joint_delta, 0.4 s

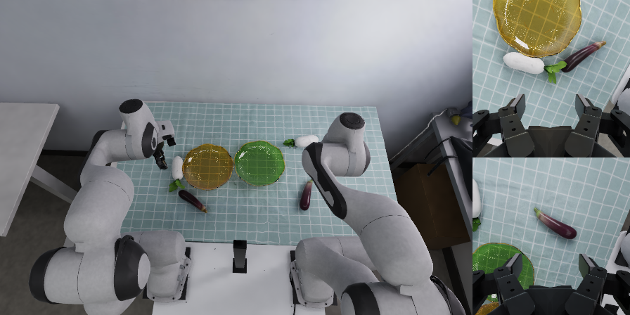R joints 3 -41 -3 -158 -1 118 33, 325 -298 285, 1 2 -100, -97 -23 -2, 71. L joints 5 -31 -1 -153 -3 119 28, 354 317 274, -4 -5 -100, -92 -38 5, 63. Camera -133 -1 1255, 46 2 -89, 3 -100 -1

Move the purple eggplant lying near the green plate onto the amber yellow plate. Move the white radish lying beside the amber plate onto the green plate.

R549541445418459619295501 L545625463505454623269500
